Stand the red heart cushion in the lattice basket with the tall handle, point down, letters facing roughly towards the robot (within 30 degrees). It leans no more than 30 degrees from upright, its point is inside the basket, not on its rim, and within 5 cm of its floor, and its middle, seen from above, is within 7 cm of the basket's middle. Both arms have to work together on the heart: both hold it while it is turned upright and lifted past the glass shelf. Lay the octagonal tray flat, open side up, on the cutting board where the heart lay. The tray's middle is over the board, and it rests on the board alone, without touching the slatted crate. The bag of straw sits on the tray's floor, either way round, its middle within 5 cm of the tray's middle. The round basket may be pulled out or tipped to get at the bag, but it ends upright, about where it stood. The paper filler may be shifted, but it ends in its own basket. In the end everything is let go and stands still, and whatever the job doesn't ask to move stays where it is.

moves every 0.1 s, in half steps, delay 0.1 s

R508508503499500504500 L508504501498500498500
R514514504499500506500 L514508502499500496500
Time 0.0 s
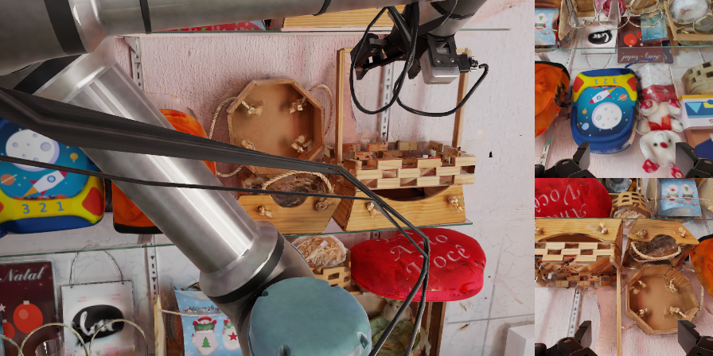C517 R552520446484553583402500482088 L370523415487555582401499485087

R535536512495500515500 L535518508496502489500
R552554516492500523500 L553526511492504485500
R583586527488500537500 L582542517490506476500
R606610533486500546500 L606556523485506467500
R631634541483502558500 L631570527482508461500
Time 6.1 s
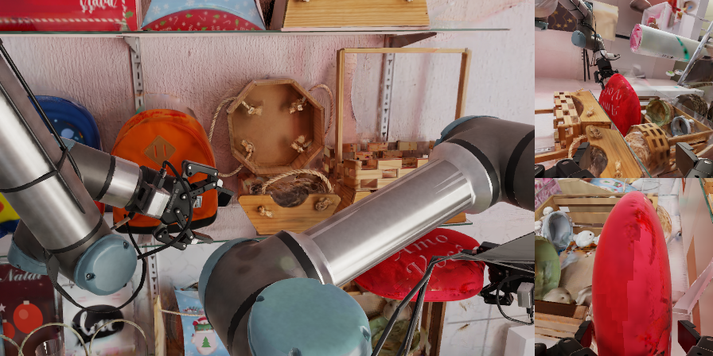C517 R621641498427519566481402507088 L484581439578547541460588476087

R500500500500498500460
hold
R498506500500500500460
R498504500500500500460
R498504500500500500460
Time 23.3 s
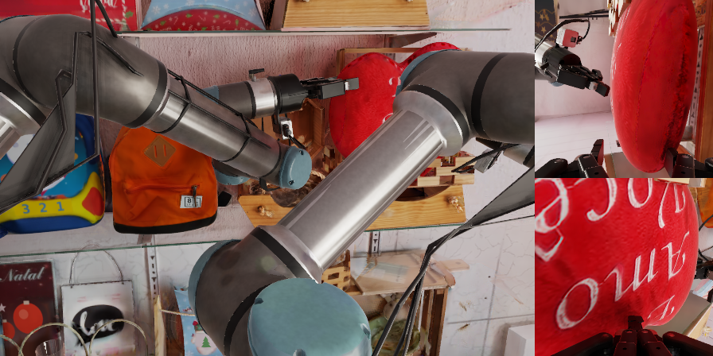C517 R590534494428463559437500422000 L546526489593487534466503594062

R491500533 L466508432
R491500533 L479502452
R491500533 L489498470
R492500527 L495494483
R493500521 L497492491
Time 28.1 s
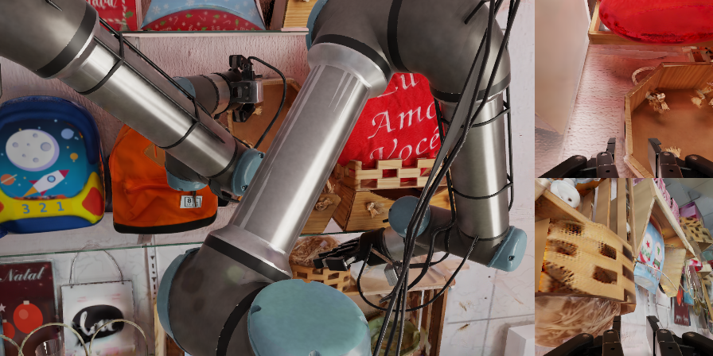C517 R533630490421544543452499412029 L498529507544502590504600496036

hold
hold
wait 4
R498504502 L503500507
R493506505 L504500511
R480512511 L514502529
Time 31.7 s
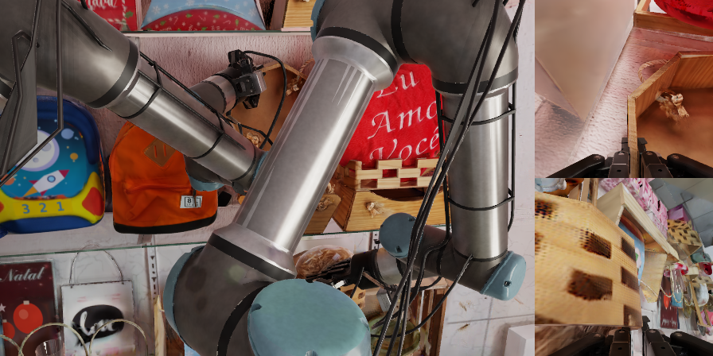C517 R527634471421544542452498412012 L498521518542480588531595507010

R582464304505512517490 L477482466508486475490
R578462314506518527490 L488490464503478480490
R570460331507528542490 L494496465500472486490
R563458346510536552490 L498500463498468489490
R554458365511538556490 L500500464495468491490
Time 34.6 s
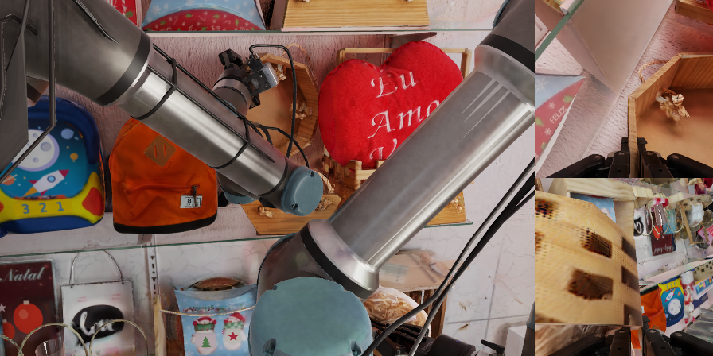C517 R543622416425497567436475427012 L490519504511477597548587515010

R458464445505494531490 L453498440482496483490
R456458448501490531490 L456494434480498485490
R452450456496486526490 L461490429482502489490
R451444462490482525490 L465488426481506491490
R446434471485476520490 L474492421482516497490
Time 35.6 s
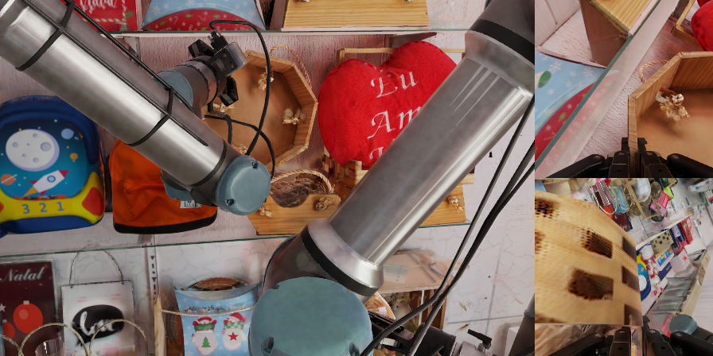C517 R529605406416487553458455422012 L483518483523492597552585495010

R403382521453456492490 L576542427506574535490
R397378524451460490490 L595552428512580540490
R392378527452466486490 L611564429515584543490
R388378529452472484490 L619572430519584544490
R394384530454480483490 L623584429519580544490
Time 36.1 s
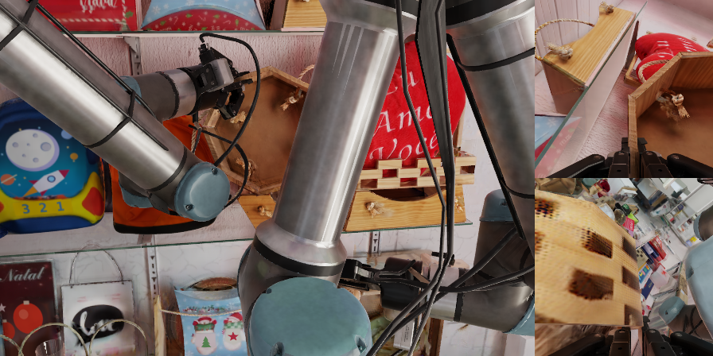C517 R513586410406502533473436428012 L497524471563497577528594481010

R400390529456486483490 L621586428517576543490
R416400529460494483490 L613588427516568539490
R429410529462500486490 L607588428512562536490
R447420530465506488490 L595586428509556532490
R459430530469510491490 L586582431505550529490
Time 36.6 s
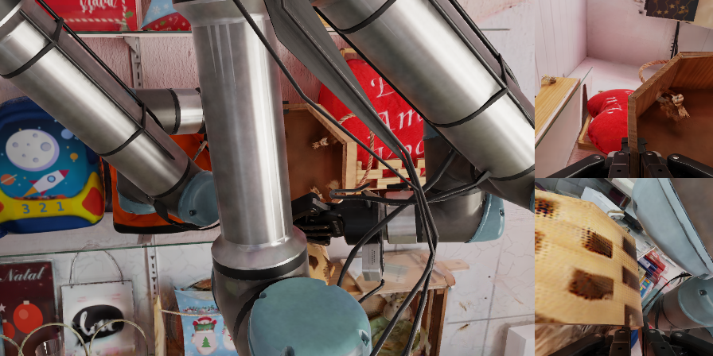C517 R500570414405517526470424443012 L514537460587508549501599484010

R479442529472514496490 L572574432500544526490
R494454527476516500490 L561568435496540524490
R508464528477518504490 L553560436491538521490
R518470527479518507490 L548556439487536518490
R523476524478518509490 L541550444487532516490
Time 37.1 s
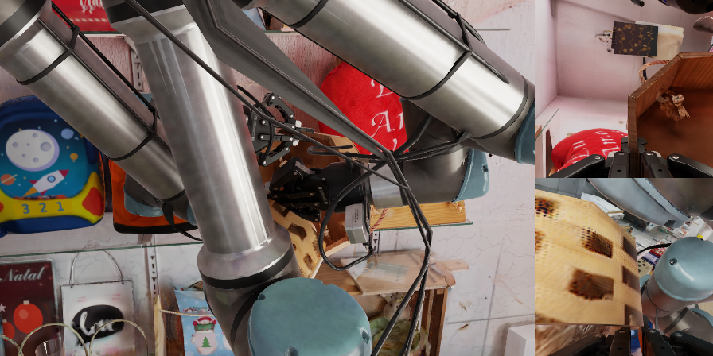C517 R498563418407522531466417456012 L524547450594519529485598484010

R525480522480518509490 L537544447486530514490
R521484518485514508490 L529536458488524512490
R518488515489512506490 L521528467491518509490
R513492510493508505490 L515518480495512507490
R507494507495504503490 L510512489497506504490
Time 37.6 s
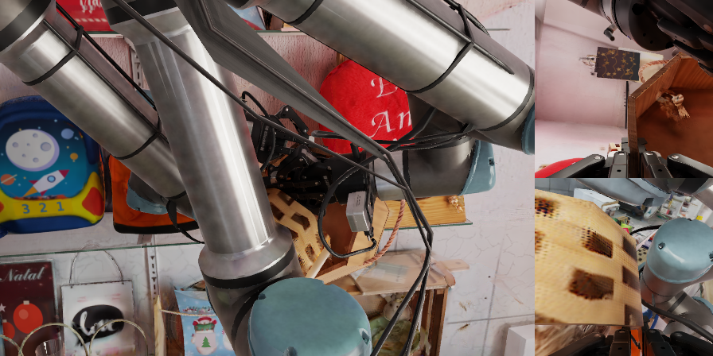C517 R501560421409521536467412466012 L528552443595527515476595481010

R505496505 L505508495
R504498503 L504506499
L502504500
L502504500
hold
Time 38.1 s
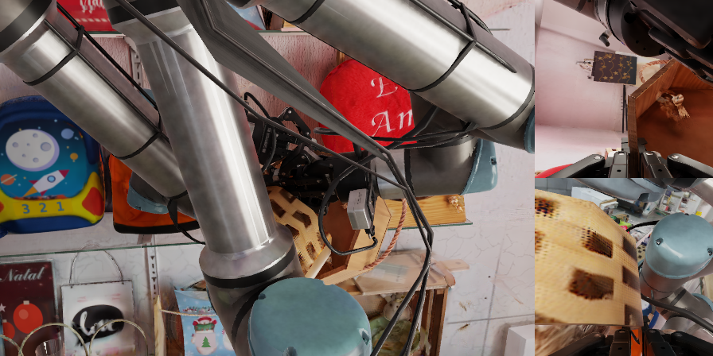C517 R501560421409520536467412467012 L529553443595527514475595481010

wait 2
R502496502498500502490 L504502503495500503490
R504494503495500505490 L505504505493500507490
R511482508486500514490 L513510510483500516490
R518474513476500524490 L520512515476500524490
R527464521466500535490 L527518521466500533490
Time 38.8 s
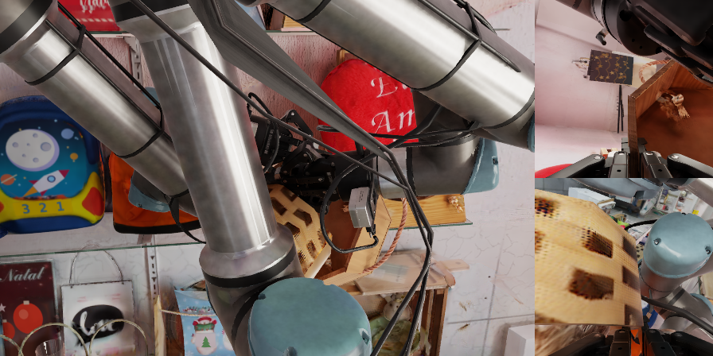C517 R502559422408518536470409470012 L530555444594532512471593477010

R534458526457500542490 L532524525459500542490
R539456533452500547490 L534532526454500547490
R543456535449500551490 L534536526451500551490
R545462538452500549490 L533538523452500549490
R547466538452500547490 L529540521452500547490
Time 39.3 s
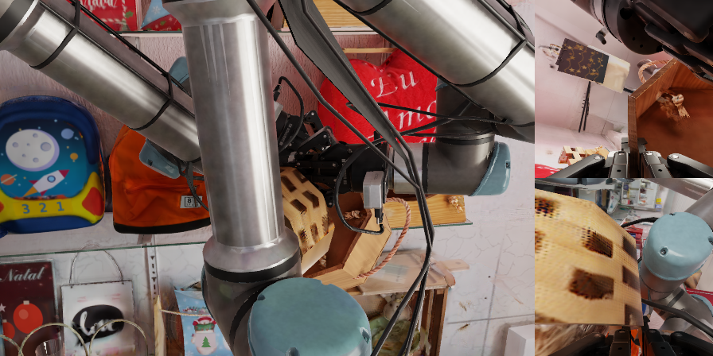C517 R507553426406506533490401490012 L535559447585553503453578459010

R543474535457500544490 L525540518457500544490
R539480533461500538490 L520540515461500538490
R534486528468500533490 L517536511468500533490
R529492523473500528490 L513532508473500528490
R525494520476500524490 L509528506476500524490
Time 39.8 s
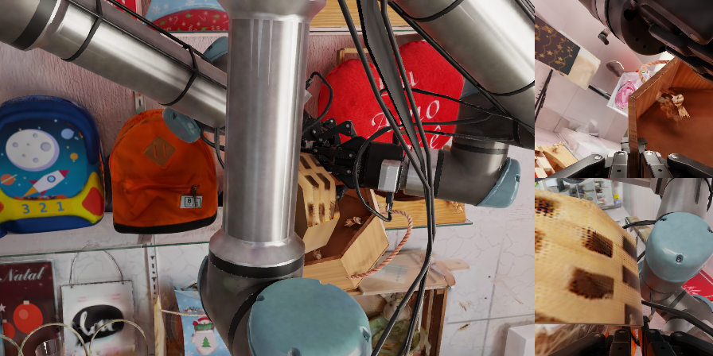C517 R514549431406492534513402513012 L539566450570570489437554444010

R523496518478500523490 L509528506478500523490
R525498520478500523490 L508530503478500523490
R525500520476500523490 L508532503476500523490
R529502523474500526490 L508536503474500526490
R530504525471500528490 L508540503471500528490
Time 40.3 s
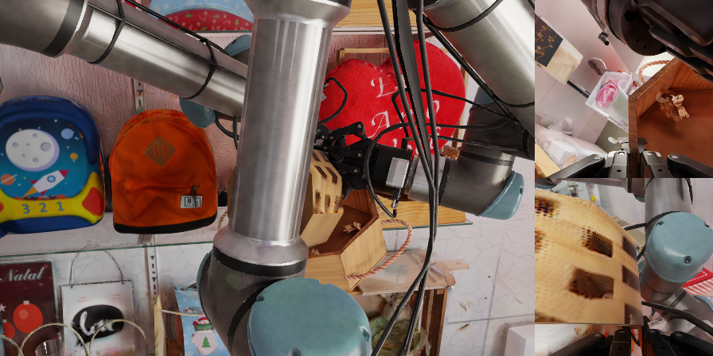C517 R517549435408485535525406525012 L541571451561576480432539438010

R534506528469500531490 L508544501469500531490
R538510530468500533490 L508548499466500533490
R538512528468500533490 L507550497466500533490
R538514528468500533490 L505550497466500533490
R531512523473500528490 L503542496473500528490
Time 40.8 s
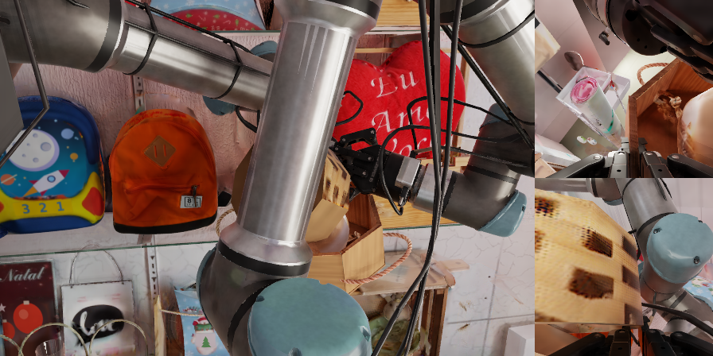C517 R523550439411475538540417539012 L542578451548581467427517434010

R523512518478500523490 L503532496478500523490
R516508513485500516490 L500520498486500514490
R509504508491500509490 L500512498492500509490
R506502503495500505490 L500506500495500505490
hold
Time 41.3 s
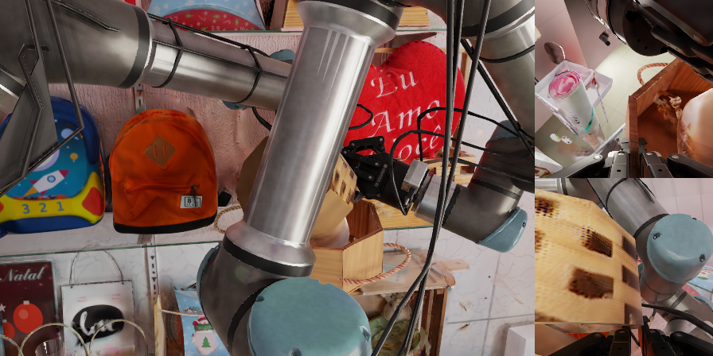C517 R526551441414471541547425547012 L542582451541582460426504433010

hold
hold
hold
hold
hold
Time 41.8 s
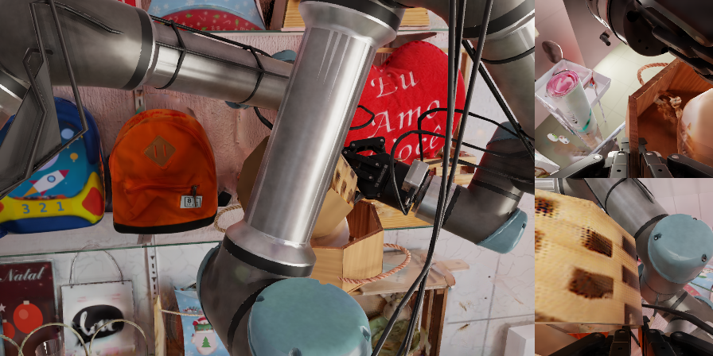C517 R526551441414470541548426547012 L542582451540582459426503433010

R503498494502500498490 L498506502
R508496489 L497510504
R523488473509496497490 L492524509500498502490
R535482459515492496490 L490538515497496506490
R550474441519490495490 L484552522495494507490
R562468427523488494490 L481564527494494509490
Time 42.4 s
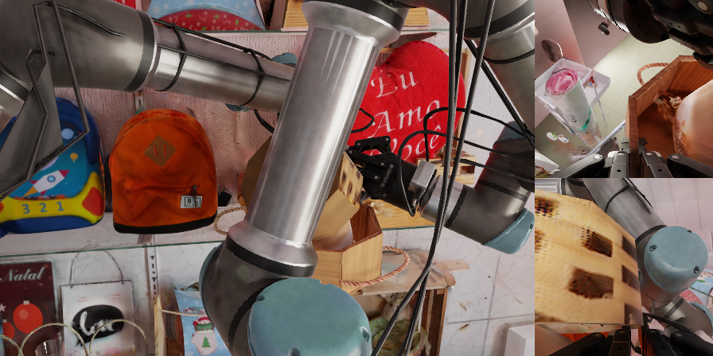C517 R529550438413470538546424545012 L542585452539582459426501433010

R571468422528486492490 L479566529494494509490
R578468419532486489490 L475568528494494509490
R584474428539488482490 L466562521495496507490
R589480437547488475490 L457556513497496506490
R590494454554492464490 L445546503
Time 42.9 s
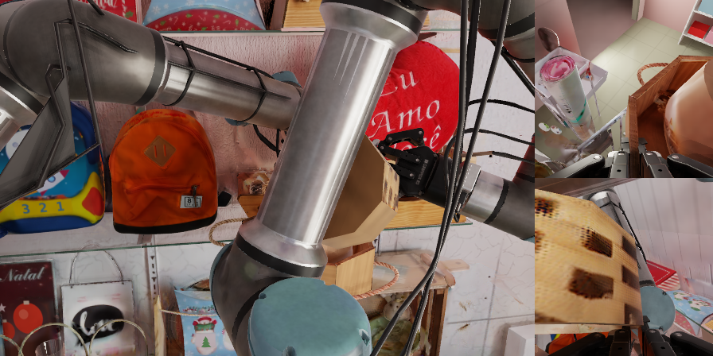C517 R539545427409469529540416536012 L539594455537583458428496431010

R590508468562494457490 L436538494
R583528489569498448490 L429524489
R574546506574500443490 L425510488
R559566524577502439490 L425502486500500498490
R547584538579504438490 L427494486
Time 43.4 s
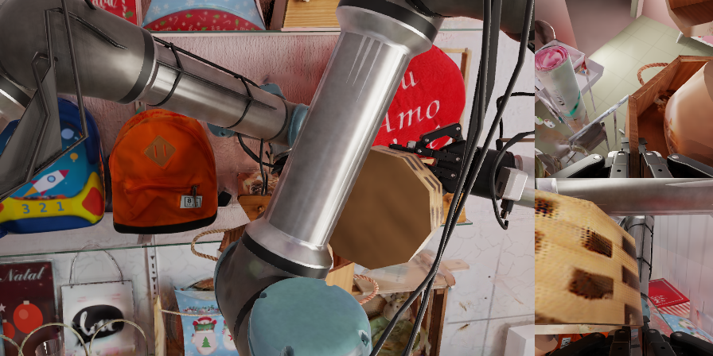C517 R553548424403486518515401503012 L528600454536583457429495430010

R529602549581504436490 L431488487498498498490
R515618559583504436490 L437482486
R498634564583502436490 L445476487
R483646568583500438490 L451472488498496498490
R468658572583500438490 L461470490
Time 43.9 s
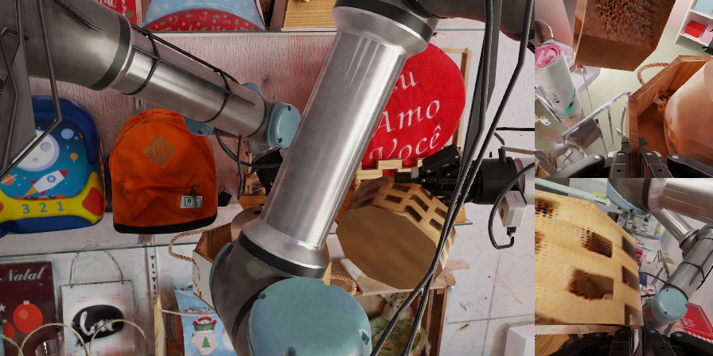C517 R556566431402510519483409462012 L519598452537582457429495430010

R458668574582498440490 L469468491498494498490
R445680576582498440490 L479468493498494498490
R437688577582496440490 L485466494498494498490
R427698579582494440490 L494464497500492500490
R420706582582494440490 L502464498500492500490
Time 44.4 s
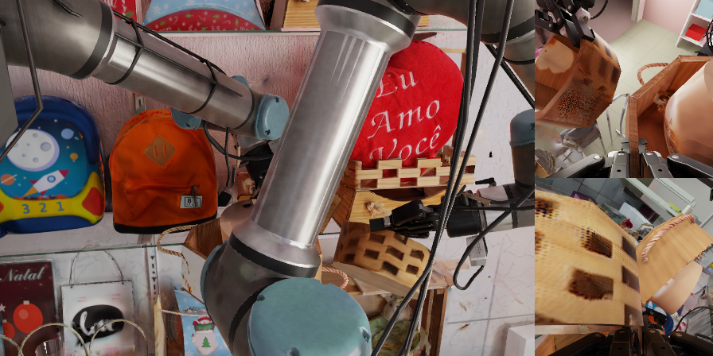C517 R549593443409530528459442429012 L515593451539582457431495428010

R413708585580494444490 L508464499500492500490
R407708590578494446490 L512466500500492500490
R405682600566494454490 L512470500500492500490
R403656610555494460490 L512474500
R407614625539496474490 L508482501
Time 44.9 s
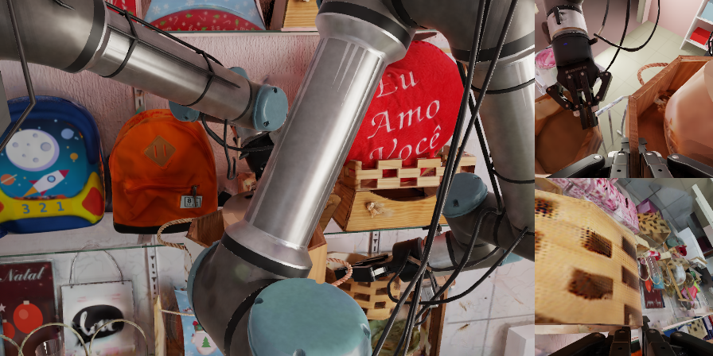C517 R536624456418542539452486414012 L516589451540582459434494425010

R411580636525498484490 L506486501
R423552642514498490490 L504490501
R431534643509498495490 L502492500
R445522641 L502492500
R454518638 L502494500
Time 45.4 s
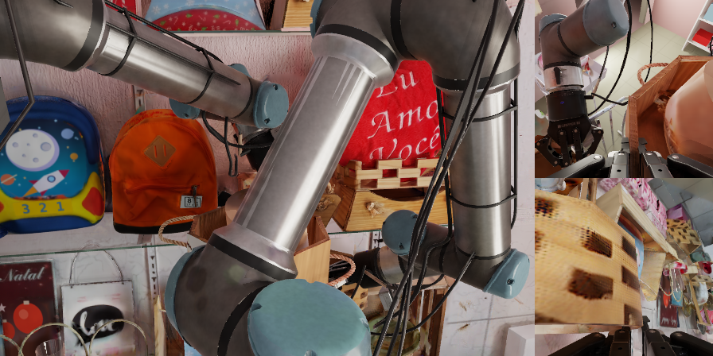C517 R524634477421544543452499412012 L517588451540582459435494424010

R464514624 L502496500
R472514611
R480512586
R485512567
R491510545
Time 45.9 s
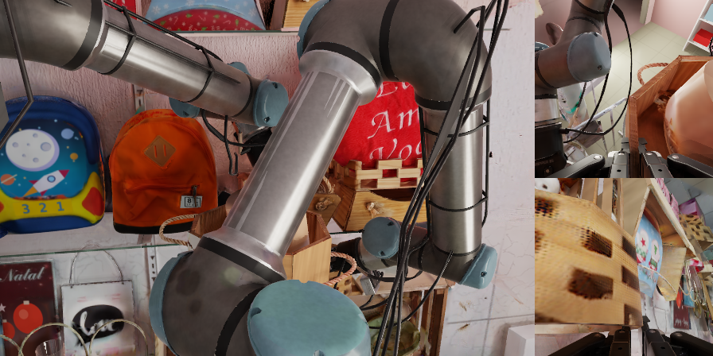C517 R520637493421544543452499412012 L517588451541582459435495424010

R493508531
R497504520
R496502512
R500500500 L500500500
hold
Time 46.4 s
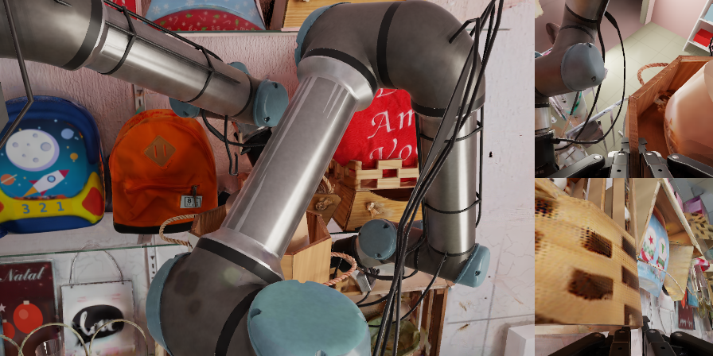C517 R520637496421543543452500412012 L517587451541582459435495424010

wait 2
R500500500500500500517
R500500500500500500517
R500500500500500500517
R500500500500500500517
R500498500500500500511
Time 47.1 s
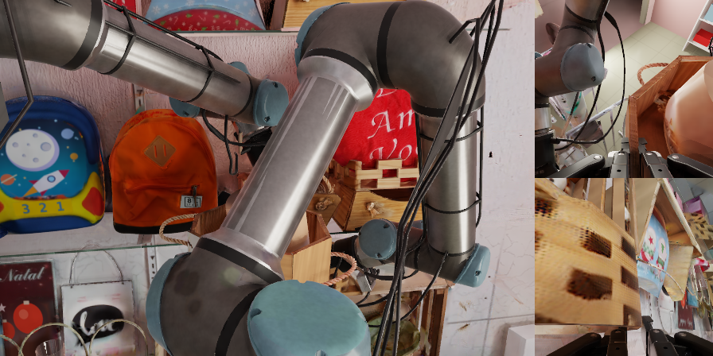C517 R520637496421543543452499412029 L517587451541582459435495424010

hold
R507496497
R511492494
R529482484
R544472477
R566460456
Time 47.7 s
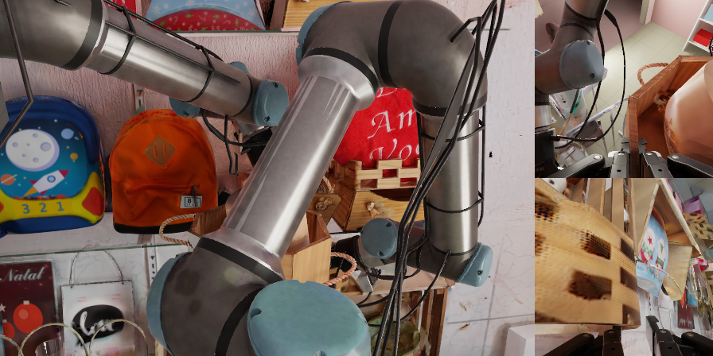C517 R522636495421543543452499412028 L517587451541582459435495424010

R583450438500498498500
R598440406501494496500
R606432381501490496500
R612426356499486494500 L504502501
R617420338499484492500 L508502501
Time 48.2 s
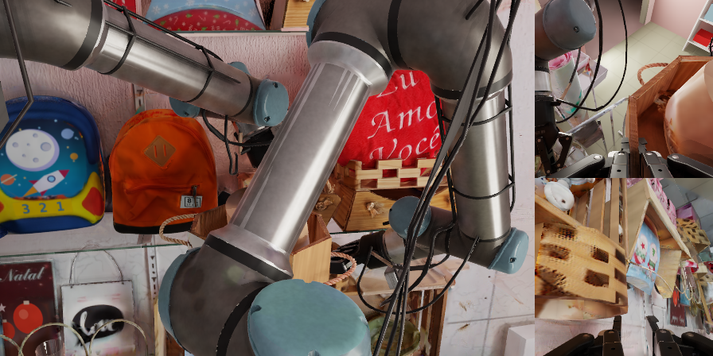C517 R536628483420545541454500411028 L517587451541582459435495424010

R616406330500480490511 L520504503500498500490
R615394328500476490512 L532506505
R610370333500470486512 L549508508500494500490
R607352337499466484512 L564512508500492500490
R600336342499460482500 L577514510500490500490
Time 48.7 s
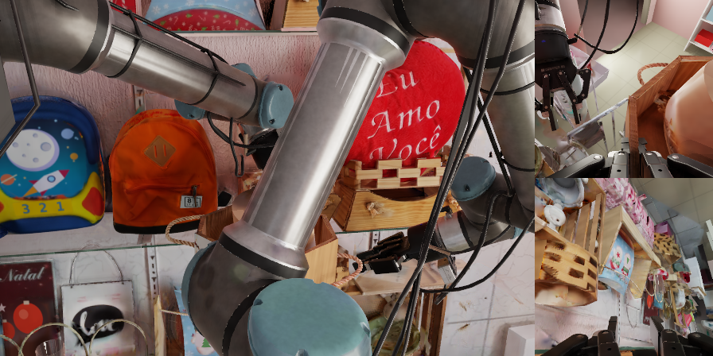C517 R553613458419549531465501406040 L522589452541582460436494423010

R596326343497456479500 L587516512500490500490
R577328336498452477500 L593518513500490500490
R562336330498448475500 L599518514500490500490
R533356321496444473500 L601520514500490500490
R511374317496442473500 L601520514500490500490
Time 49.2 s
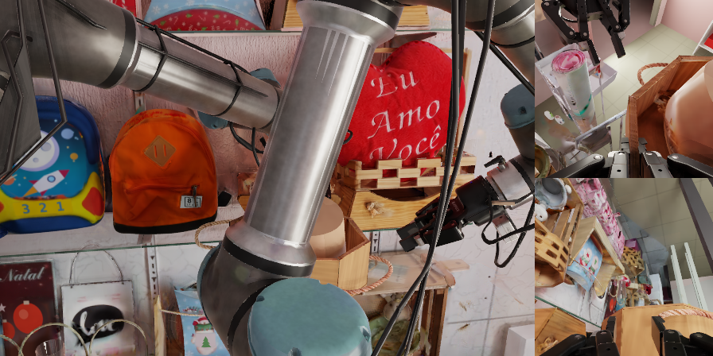C517 R565591436419558512486502401040 L534591454543582462440494420010

R484414333496448475500 L597520514500490500490
R465446353498454477500 L593518513500490500490
R449486389499466484500 L581516511500490500490
R438516417498476488500 L571514509500492500490
R446528447499484492500 L554510507500494500490
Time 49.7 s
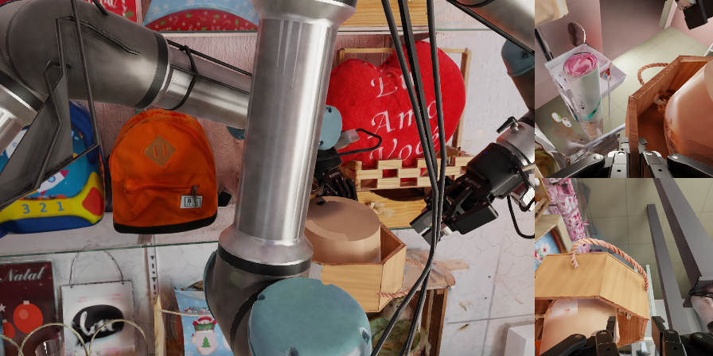C517 R562579413427567492512501401040 L548594456545582464444494417010

R455530464499490496500 L540508504
R469522481500494498500 L526504504
R480514489 L516502503
R489508494 L508500501
R494504497 L504500501
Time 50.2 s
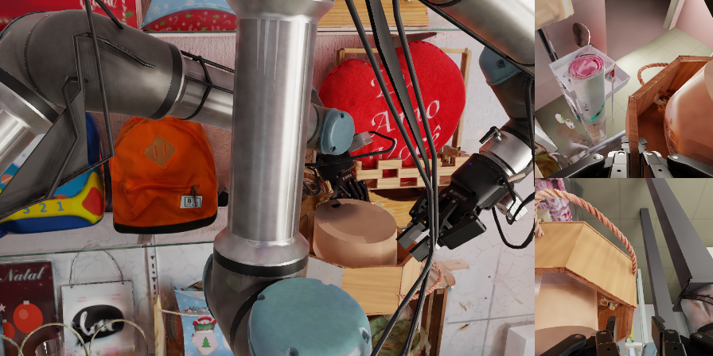C517 R556583407429569488517500401040 L554595456545582465446494416010

hold
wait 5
R496504499
R492508499
R478518497
R468528497500502502500
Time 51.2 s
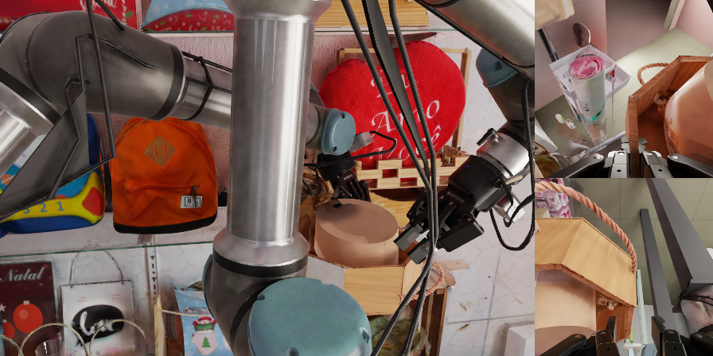C517 R555584407429569487518500402040 L554595456545582465446494416010

R454542495
R444550493499504504500
R440554492499504504500
R440554492501504504500
R450544494
